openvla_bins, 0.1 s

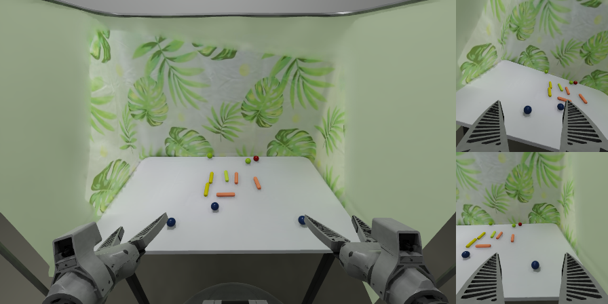R 277 183 495, -2 -17 98, 100 2 2, 119. L -230 196 498, 2 -15 99, 95 -31 -7, 119. Base. Camera 596, 0 -86 -50

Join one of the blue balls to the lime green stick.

128 128 128 128 128 128 253 128 128 128 128 128 128 253 132 128 128
